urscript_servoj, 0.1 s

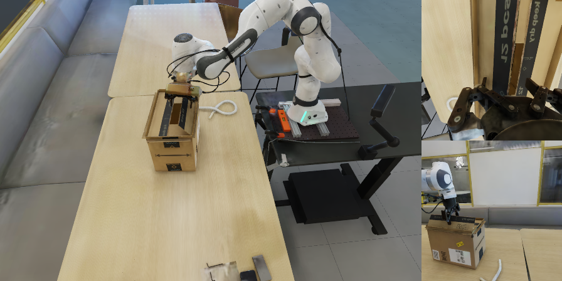R joints 23 20 -13 -101 3 127 104, 660 135 284, 11 0 -99, 99 -7 11, 88. Camera 578 1097 1104, -4 -67 -74, -100 6 0
servoj([0.4100, 0.3559, -0.2198, -1.7667, 0.0467, 2.2214, 1.8227])
rq_move(0)

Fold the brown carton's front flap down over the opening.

servoj([0.4015, 0.4406, -0.2229, -1.6722, 0.0538, 2.2349, 1.8255])
